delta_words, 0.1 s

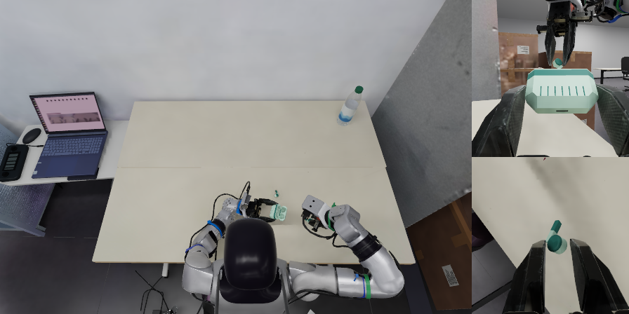R 238 882 286, -31 92 22, 55 -2 84, 17. L 118 913 328, 88 -39 -26, -28 0 -96, 53. Camera 1049, -2 85 52, 100 2 0

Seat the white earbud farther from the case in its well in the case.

R left 23 up 15 away 5 ccw 10 tipright 3 close 16 L right 0 tipaway 0 close 15
